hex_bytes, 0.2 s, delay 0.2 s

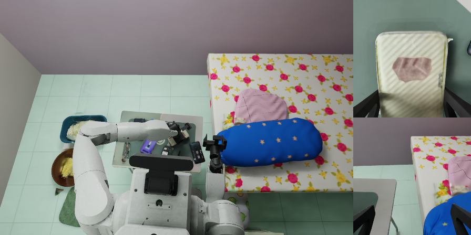R 244 1196 399, 9 36 93, 100 -4 -8, 90. L 29 1326 437, 18 98 10, 52 0 -86, 69. Camera 1362, 1 92 40, 100 -1 0

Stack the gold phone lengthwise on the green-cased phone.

80080080080080080001C7F87F980E8007F6802B1E
